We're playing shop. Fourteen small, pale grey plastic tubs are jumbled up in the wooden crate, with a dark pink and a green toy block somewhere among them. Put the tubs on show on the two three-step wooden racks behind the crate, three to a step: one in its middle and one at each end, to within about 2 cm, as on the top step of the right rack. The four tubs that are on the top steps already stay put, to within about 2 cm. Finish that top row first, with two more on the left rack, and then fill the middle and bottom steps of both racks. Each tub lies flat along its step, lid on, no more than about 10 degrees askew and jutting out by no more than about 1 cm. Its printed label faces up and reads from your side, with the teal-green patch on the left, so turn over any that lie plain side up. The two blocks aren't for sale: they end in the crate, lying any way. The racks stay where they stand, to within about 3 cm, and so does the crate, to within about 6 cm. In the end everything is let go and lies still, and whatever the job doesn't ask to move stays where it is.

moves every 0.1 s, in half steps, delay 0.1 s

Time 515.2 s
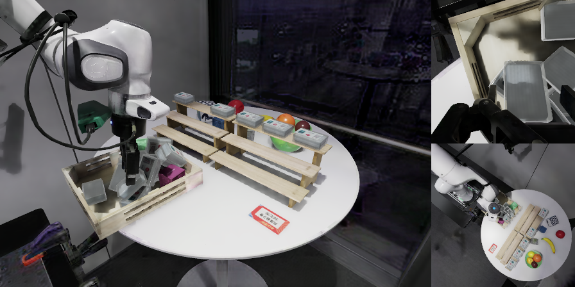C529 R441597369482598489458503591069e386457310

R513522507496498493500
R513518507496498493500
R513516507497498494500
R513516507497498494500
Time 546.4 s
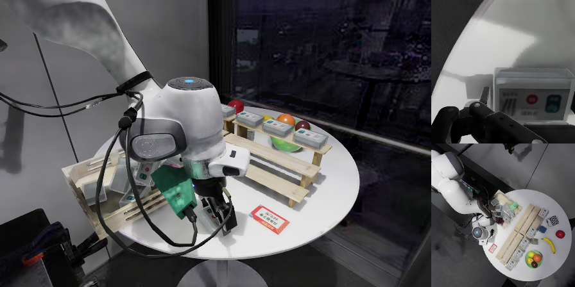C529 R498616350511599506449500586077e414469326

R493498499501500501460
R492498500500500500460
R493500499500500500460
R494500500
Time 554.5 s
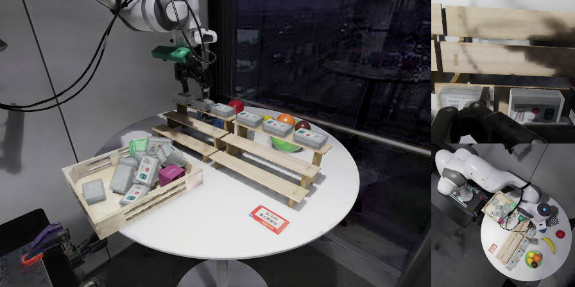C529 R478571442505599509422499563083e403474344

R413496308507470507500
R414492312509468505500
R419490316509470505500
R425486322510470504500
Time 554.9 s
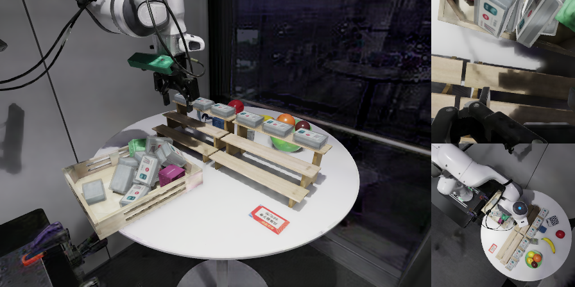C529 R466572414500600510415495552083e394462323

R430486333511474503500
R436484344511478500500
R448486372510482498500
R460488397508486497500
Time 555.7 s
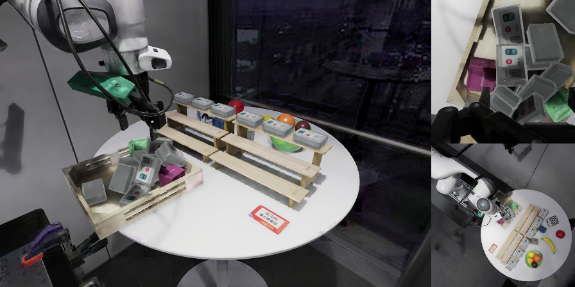C529 R449574380493599514409488541083e379456295

R524492504501494493500
R527486507501496493500
R528486508501496493500
R527486507501496493500
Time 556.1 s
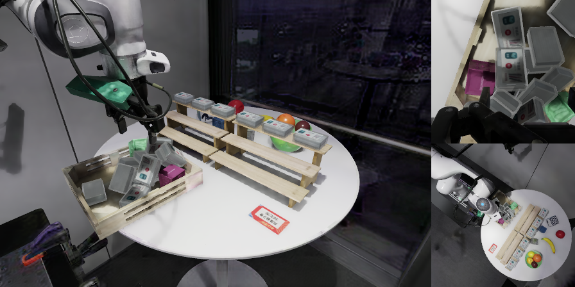C529 R449575380494599514409488540083e379456295

R524488507501496493500
R520488505
R513492504
R507496504
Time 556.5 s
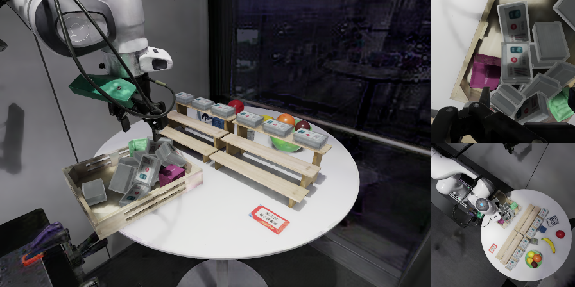C529 R452573381496599516408490539083e378456295

hold
hold
R500504497
R500504497
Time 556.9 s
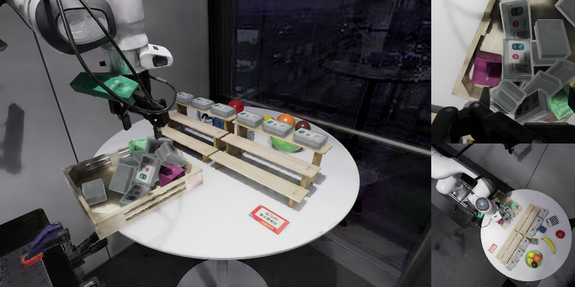C529 R452573381497599516408491538083e378456295

R500504497
R500504497
R499504499
R499504499
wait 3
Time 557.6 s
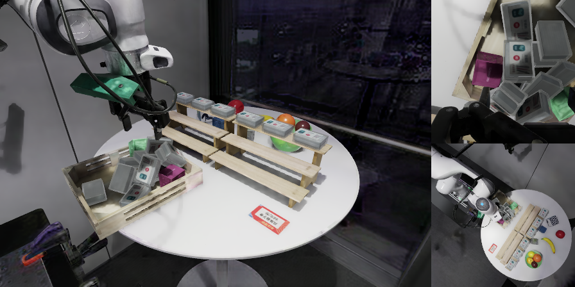C529 R453573381497599515408491538083e378456295

hold
hold
hold
R500518506499500501486
R500540508499500501486
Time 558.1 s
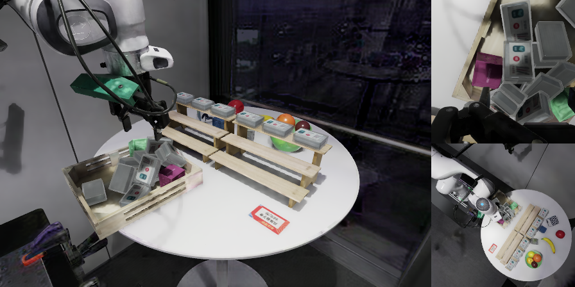C529 R452574381497599515408491538083e379456296

R499568513499500501487
R498592520
R498590523
R492580523
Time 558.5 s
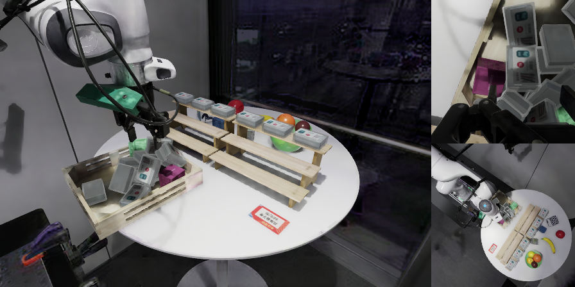C529 R453581381496599512408492539069e382456300

R490560521
R490544519507498501500
R492534517508498500500
R492530517508498500500
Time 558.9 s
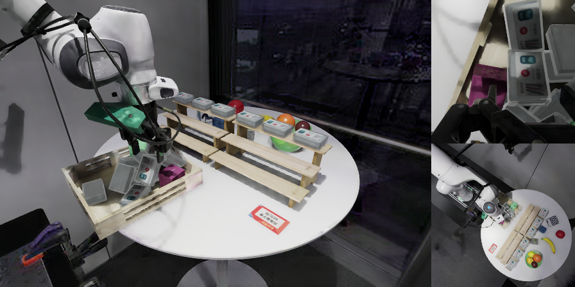C529 R453591382496599510409492540069e387457308

R493532516508498500500
R492534514508498500500
R492534514507498498500
R493534513507498498500
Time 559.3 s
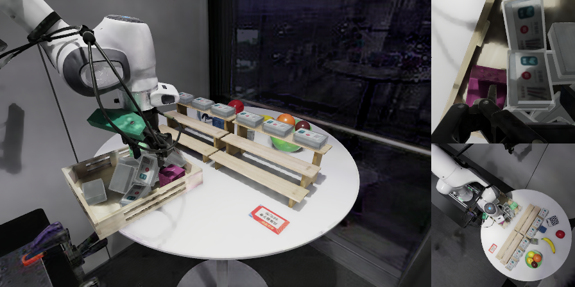C529 R453595383495599511409491540069e389457311

R492524511507498498500
R493516510507498498500
R495506509508498497500
R495502509510498498500
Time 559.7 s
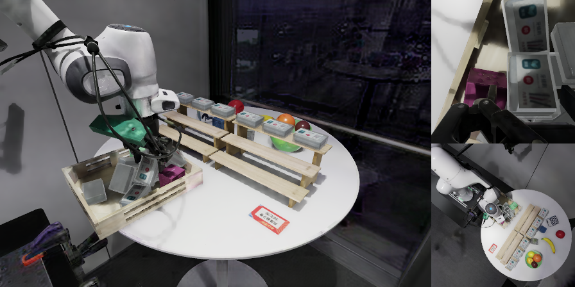C529 R452598383495599510409492540069e390458314

R495500509510498498500
R493502507507498498500
R493502504507498498500
R493502502
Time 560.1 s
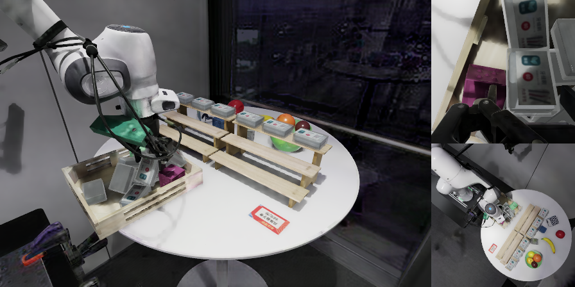C529 R452598385496599513409491539069e390458314

R496500499
R499498496
R500496497
R501494499
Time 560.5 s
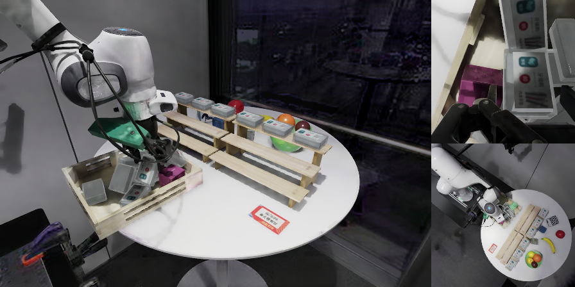C529 R452599385496599514408491539069e390458314

R501494499
R500494500
R499494501
R497494500
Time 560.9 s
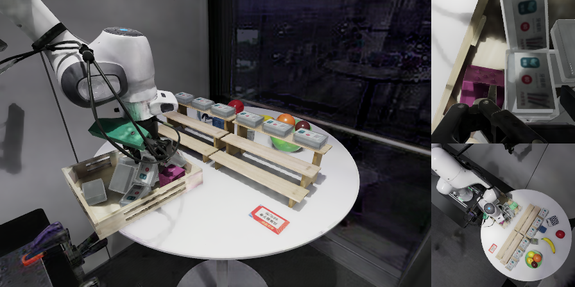C529 R452599385496599514408491539069e390458314

R497494500
R497496500
R499496499
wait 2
R497500497
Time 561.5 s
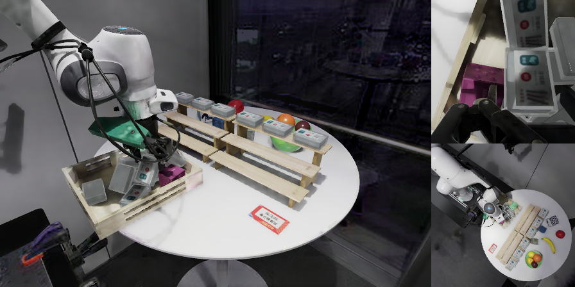C529 R452598385496599515408491539069e390458314

R497502497
hold
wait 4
R500500500499500501460
R500500500499500501460
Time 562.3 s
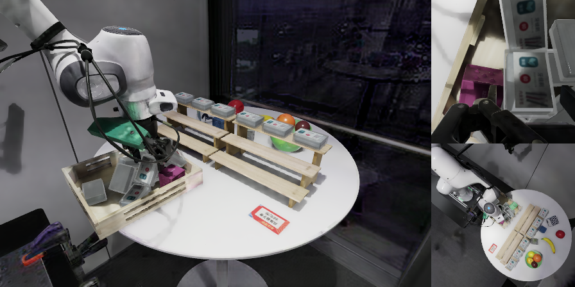C529 R452598385496599515408491539068e390458314

R500500500499500501460
R500498500500500500460
R501498501500500500460
R501500501500500500460
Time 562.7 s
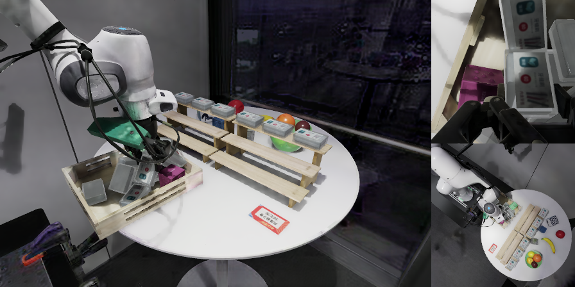C529 R451598384496599514408491539052e390458314

R501500501499500499460
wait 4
R497482497
R493464496
R496424496
R500390497
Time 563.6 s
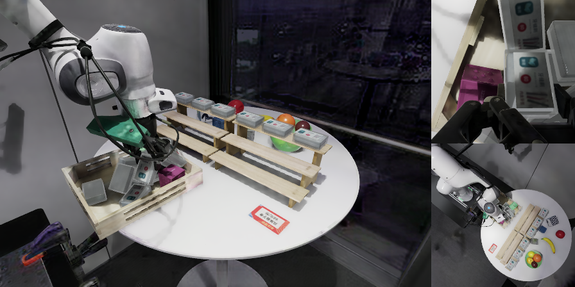C529 R451596384496599514408491538052e388458312

R504376499
R508376497
R510402496
R511430497
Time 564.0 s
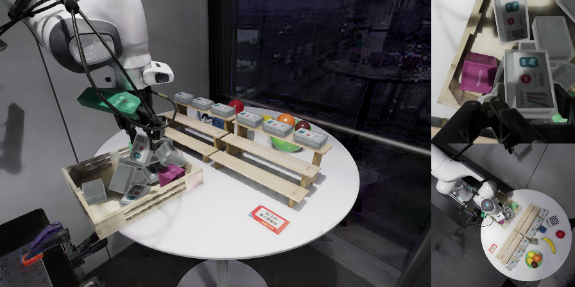C529 R450580385495599515408490538052e382456302

R511464497
R511488500
R511502500
R511506500
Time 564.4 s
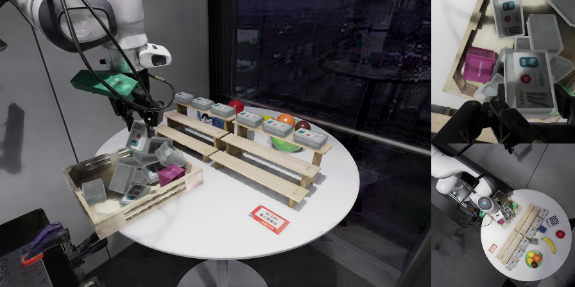C529 R450572385495599516408489538052e378456297

R511506500
R513506498
R511506500
R510506501
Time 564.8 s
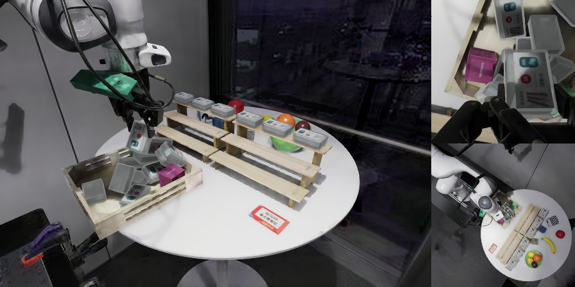C529 R451572384496599515408491539052e378456297

R507506504
R507506504
R504504504
R504504504
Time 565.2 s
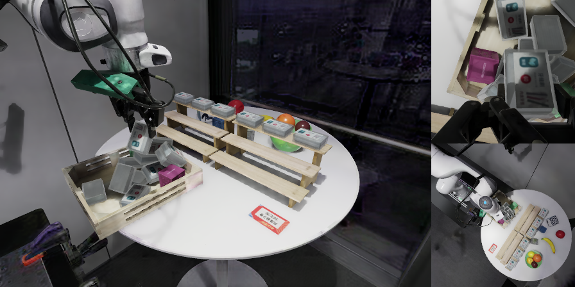C529 R451573384497599514408491539052e379456298

hold
hold
hold
hold
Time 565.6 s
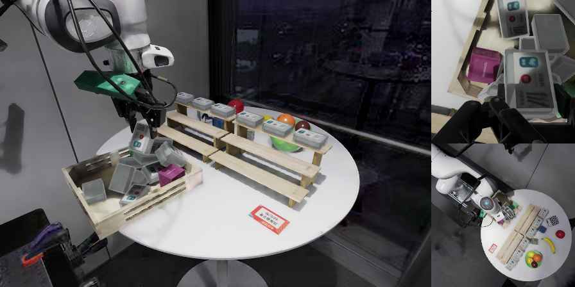C529 R452573385496599514408491539052e379456299

hold
R497498497
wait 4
R508500489500510503490
R519500480501520504490
R539504465502546510490
R556506454500566514490
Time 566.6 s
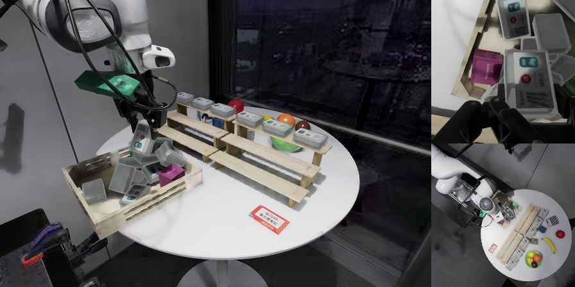C529 R454573383497599514411491544052e379456299

R564508448500592520490
R570510448499608521490
R568512455498618523490
R567514459496622524490
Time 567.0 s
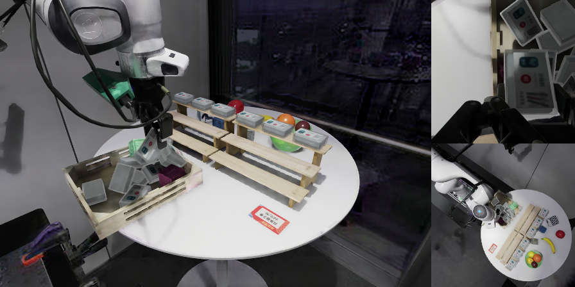C529 R463574374497599513440487579052e380456299

R564516465495624523490
R564518468495626523490
R567522468495626520490
R569526466495624520490
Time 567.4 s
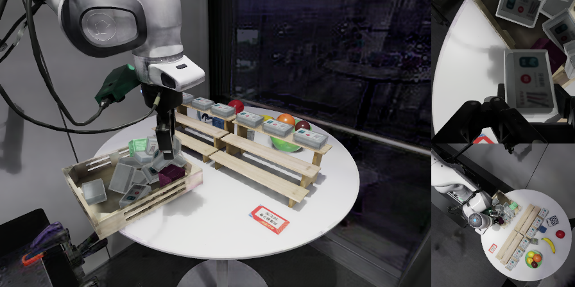C529 R472575365496599512501488599052e383456302

R571532463498616520490
R573536462502610521490
R574546463510596527490
R574556463519584529490
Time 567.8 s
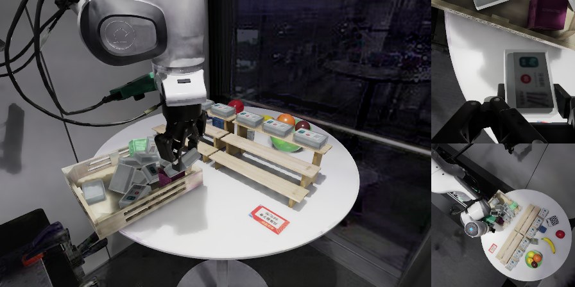C529 R481578358495599512557493582052e389457305

R569566466526564533490
R564572468533548535490
R556574479537532533490
R552574483540520530490
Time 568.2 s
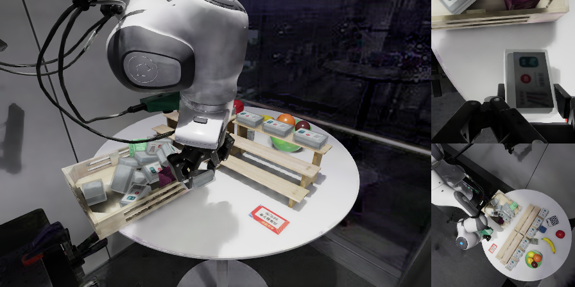C529 R489586351486595527582496557052e399460309

R545570491539512526490
R542568494539506523490
R538564498537504519490
R535562501536504518490
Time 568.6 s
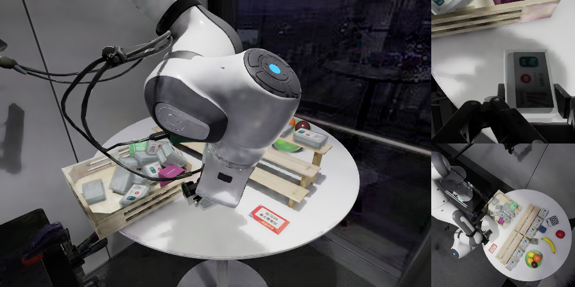C529 R492595349475586545586499550052e414465312

R533560501531502514490
R530558501530502512490
R528554502526502508490
R526552505523502505490
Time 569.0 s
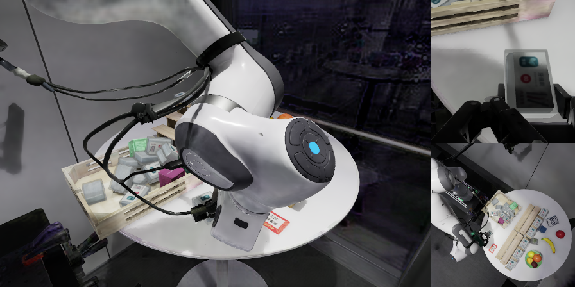C529 R494604347467575557587501550052e426473312

R524548507516502501490
R521546510511502500490
R519538510508502497490
R517532511508502497490
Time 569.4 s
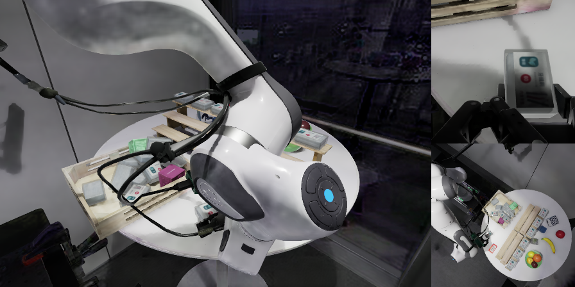C529 R496609347465572560587501550052e432478313

R516522510507502496490
R516516507507504496490
R514510505507504496490
R516508504507504496490
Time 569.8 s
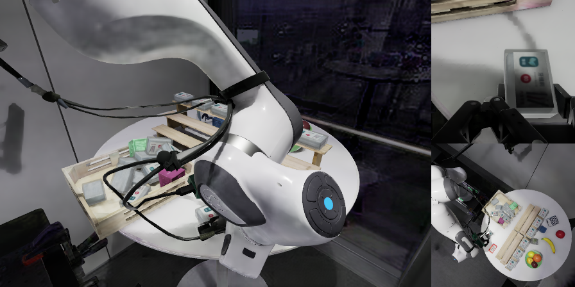C529 R496611347464572560587501550052e433479313

R516508504506504494490
R516508504506502494490
R511510503504502496490
R508510500
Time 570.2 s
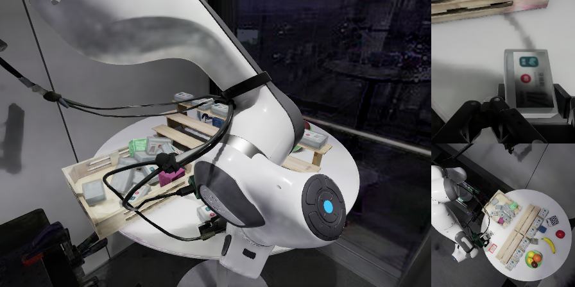C529 R497611348466571562587499549052e434480313

R507510498
R504506499
R503502497
hold
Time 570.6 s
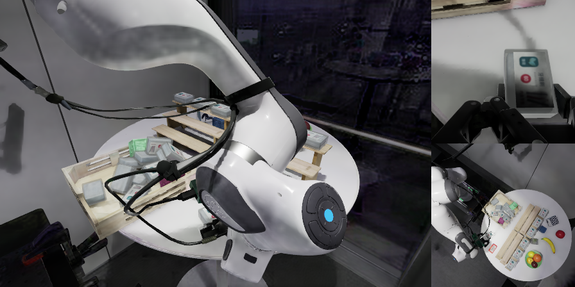C529 R497613348466570563587498549052e435481313

hold
hold
hold
R499498499500500500532
R499498499500500500532
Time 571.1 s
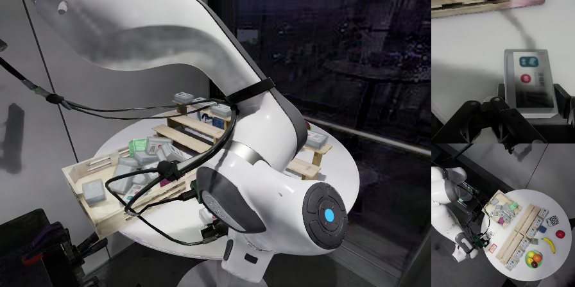C529 R498613348467570563587498549052e435481313

R499498499500500500532
R497498500500500500525
R497498500500500500513
hold
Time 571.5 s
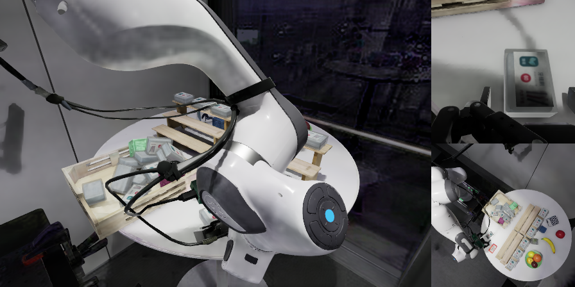C529 R498613348467571563587498549083e435481313

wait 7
R501480496
R504464490
R510454484500494492500
R512450479498488484500
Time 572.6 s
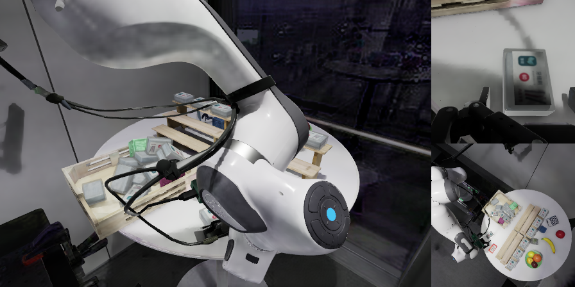C529 R499611347468571563588497548083e434480313

R504452482496470463500
R491456483492454445500
R477464489486436425500
R463468495480422414500
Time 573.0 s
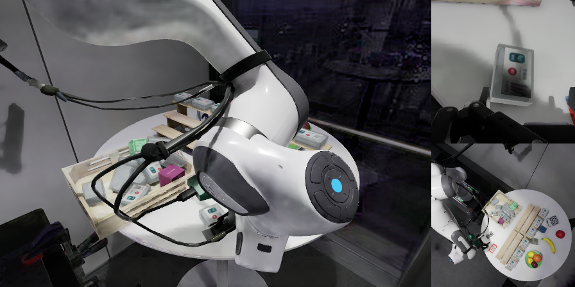C529 R503605345477578558575476562083e427474312

R455468501474412411500
R451466505470406410500
R451466505464402416500
R455466504460398420500
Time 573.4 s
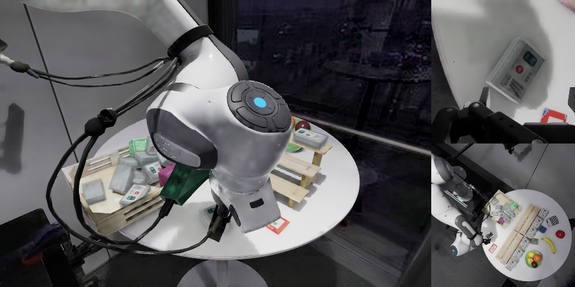C529 R501603346492590542532462587083e415467313

R459466502456400427500
R463466504455404434500
R468472505459418447500
R473478508464432460500
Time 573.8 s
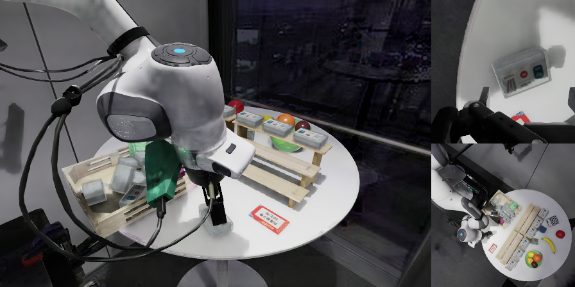C529 R496599346512597522475482595083e403461313

R483494506477454475500
R494508506487474485500
R501508504494488492500
R504506504496492496500
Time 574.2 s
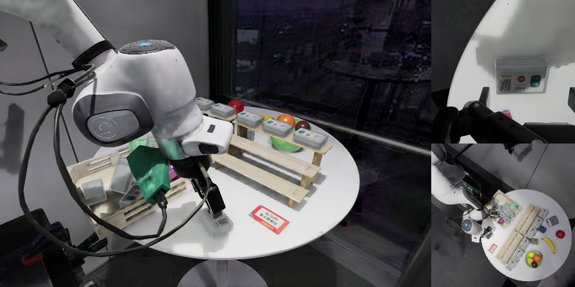C529 R493599347521597514453497588083e400460312

R506504506497494497500
R506504506497494497500
R506504506497494497500
R506504506497494497500
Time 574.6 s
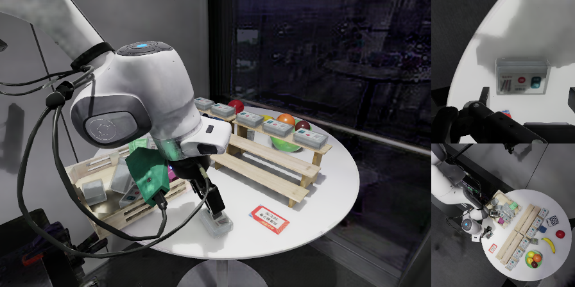C529 R493599347522597514451498587083e400460312

R507504504
R506504500
R506506497
R507504496
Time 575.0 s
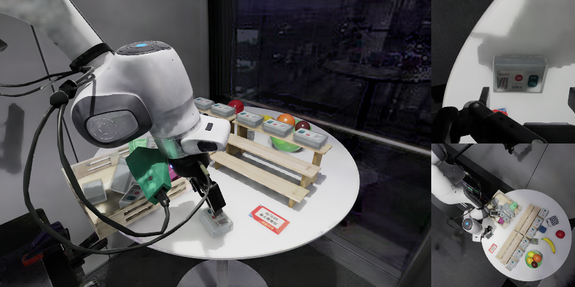C529 R493599348522596514449499586083e400460312

R506502497
R504500499
R504498501
R504498504
